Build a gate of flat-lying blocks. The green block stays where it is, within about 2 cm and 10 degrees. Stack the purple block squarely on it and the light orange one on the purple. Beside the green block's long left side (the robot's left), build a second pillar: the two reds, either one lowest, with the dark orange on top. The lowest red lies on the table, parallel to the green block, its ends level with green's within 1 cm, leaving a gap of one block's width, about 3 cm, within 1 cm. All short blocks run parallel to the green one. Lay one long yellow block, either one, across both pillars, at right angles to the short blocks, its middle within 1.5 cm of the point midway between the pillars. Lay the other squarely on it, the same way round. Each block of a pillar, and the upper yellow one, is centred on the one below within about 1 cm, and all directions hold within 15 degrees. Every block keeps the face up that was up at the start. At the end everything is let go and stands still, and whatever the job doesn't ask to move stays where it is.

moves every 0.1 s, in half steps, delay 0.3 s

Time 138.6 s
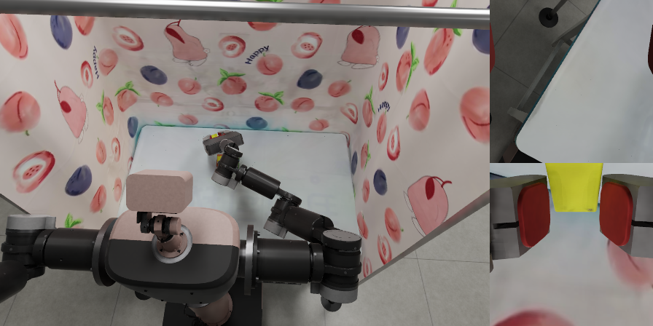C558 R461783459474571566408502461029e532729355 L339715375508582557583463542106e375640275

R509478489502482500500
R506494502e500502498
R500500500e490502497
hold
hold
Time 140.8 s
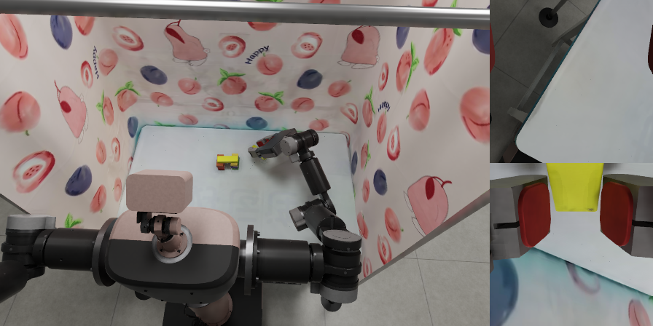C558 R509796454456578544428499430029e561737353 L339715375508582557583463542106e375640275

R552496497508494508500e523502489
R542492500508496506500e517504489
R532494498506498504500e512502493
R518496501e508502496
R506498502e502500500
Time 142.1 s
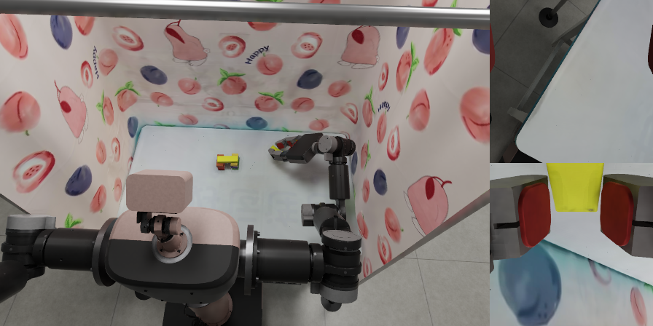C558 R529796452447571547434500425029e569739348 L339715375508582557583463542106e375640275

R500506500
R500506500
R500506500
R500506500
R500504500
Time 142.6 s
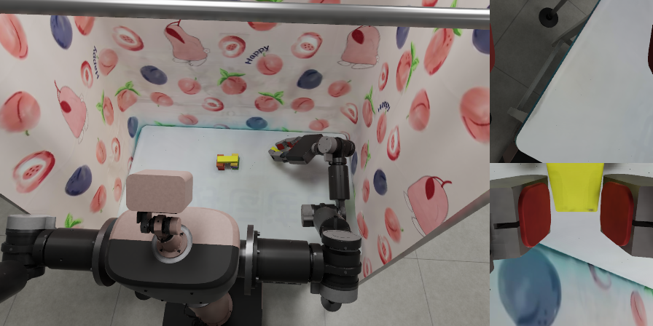C558 R529798452447571547434500425029e569739348 L339715375508582557583463542106e375640275

R500504498
R500506500
R500504500
R498504500
R498504500
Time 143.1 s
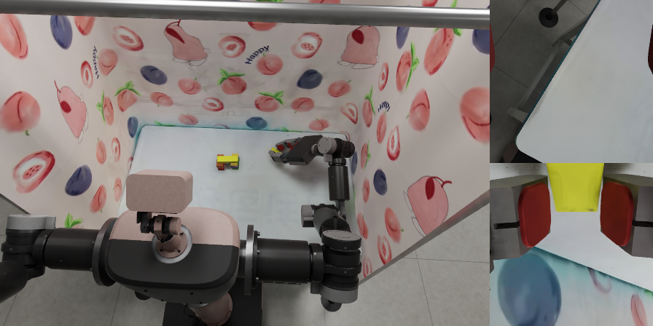C558 R529799452447571547434500425029e569739347 L339715375508582557583463542106e375640275

R500504500
R500506500
R500504500
hold
hold
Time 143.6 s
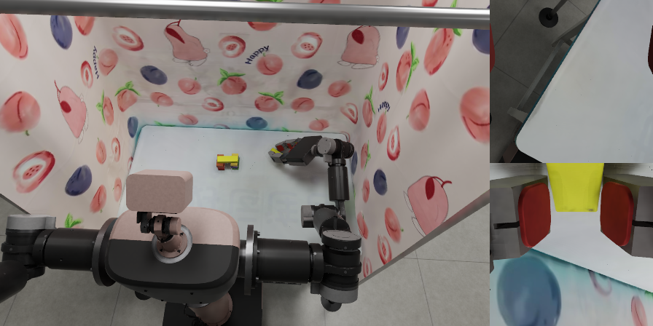C558 R529801452447571547434500425029e569740347 L339715375508582557583463542106e375640275

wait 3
R500498500500500500540
R502494502500500500540
R502492502500500500540
R500490502500500500540
R500474500500500500521
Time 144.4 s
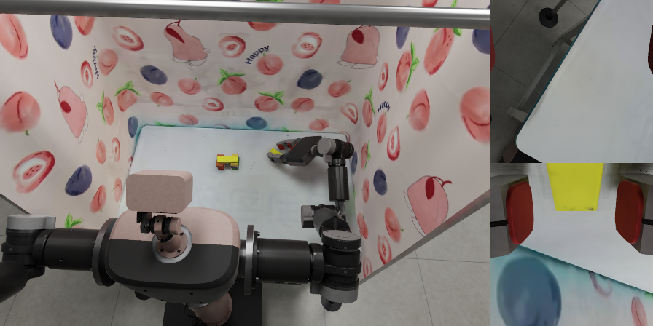C558 R529801452447571547434500425061e569740347 L339715375508582557583463542106e375640275

R500458500500500500505
R500474502
R500492502
hold
hold
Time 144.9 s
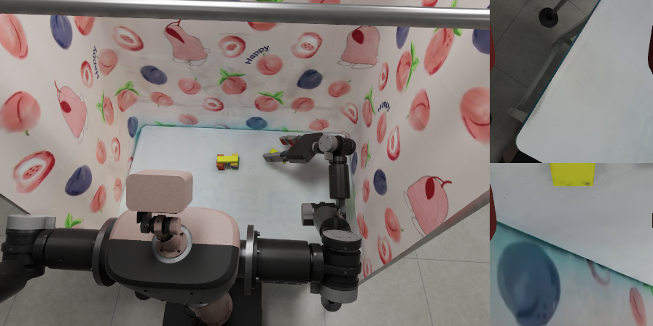C558 R529795452447571546434500425105e569738348 L339715375508582557583463542106e375640275

hold
R492500496502494496500e496500502
R467502486505480488500e486496509
R438504473511462475500e475490517
R418502462516444465500e463484524
R409498455522430457500e453476529
R412488457525424451500e448472531
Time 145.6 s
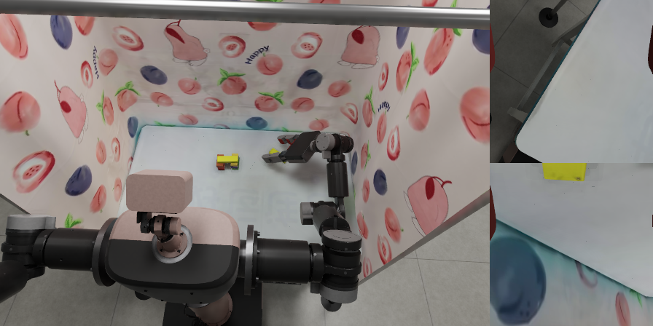C558 R525795450447573543443507418106e567737350 L339715375508582557583463542106e375640275

R418478456529420448500e443468529
R430466466531418448500e441466525
R444460473531424450500e441462523
R455452484530432456500e447466517
R467456490524444461500e455468512
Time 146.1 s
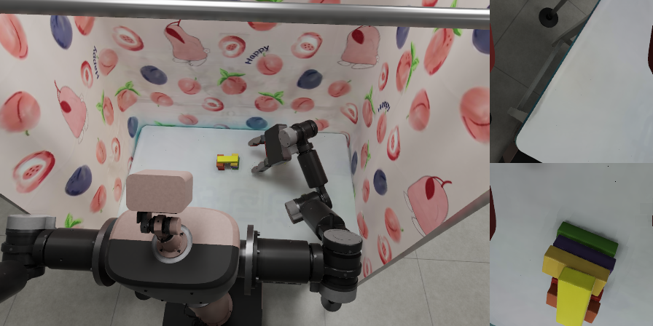C558 R503793439460587528519538409106e555730357 L339715375508582557583463542106e375640275

R476462495520458471500e466476508
R486476497511476483500e480488503
R494490500504492494500e492494500
hold
hold
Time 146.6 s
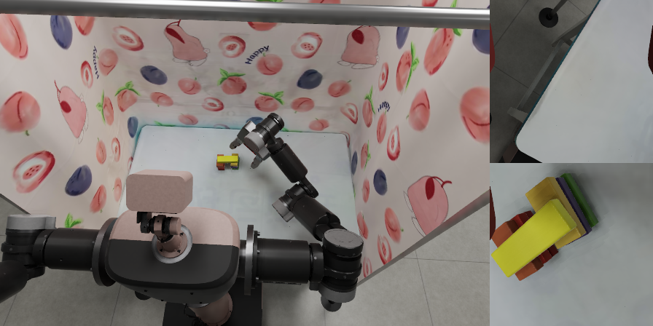C558 R494782435477592531573538444106e543722361 L339715375508582557583463542106e375640275

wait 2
R498504500502496496500e498504498
R490514503509482485500e488510495
R478520505519464475500e479518489
R464522504524450467500e471520486
R452518505526444463500e465520482
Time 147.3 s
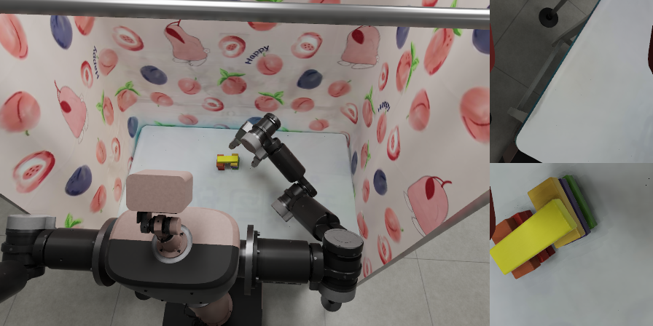C558 R493782436481592534581535452106e540722361 L339715375508582557583463542106e375640275

R440508505528442462500e463518482
R436498501528446466500e467518482
R444494497523458475500e473514483
R464494496511474485500e483506491
R486498499504490494500e492500496
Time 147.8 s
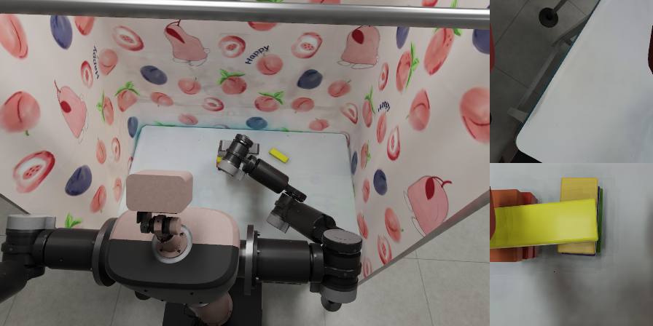C558 R482785438490587548599511501106e533726357 L339715375508582557583463542106e375640275

hold
hold
hold
hold
R500504500500504500500
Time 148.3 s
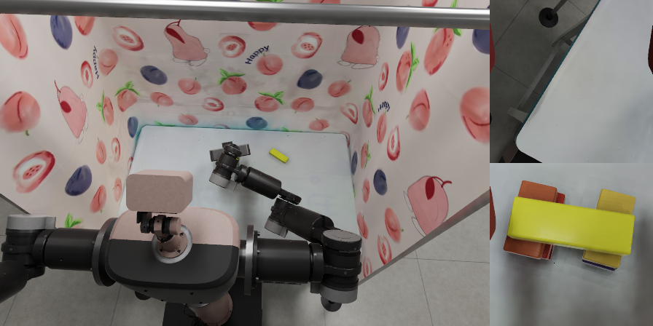C558 R476784438490584553598500518106e529728355 L339715375508582557583463542106e375640275

R500508500500506500500
R500510500500506500500
R500508500500506500500
R500508500500506500500
R500508500
R500506500500504500500
R500504500
